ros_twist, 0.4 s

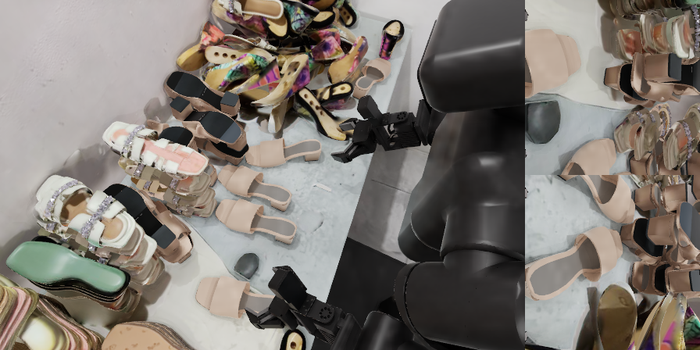R 249 -235 127, 78 11 -61, 14 -99 1, 103. L 257 237 129, 80 -10 -60, -14 -99 -3, 101. Camera 178 386 929, 22 -46 -86, -89 -45 0

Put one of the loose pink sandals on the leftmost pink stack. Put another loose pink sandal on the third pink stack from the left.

right_twist: {linear: {x: 0.074, y: -0.016, z: -0.047}, angular: {x: -0.04, y: 0.14, z: 0.40}}
right_gripper: {position: 0.086}
left_twist: {linear: {x: -0.070, y: 0.010, z: -0.044}, angular: {x: -0.03, y: 0.15, z: 0.38}}
left_gripper: {position: 0.084}
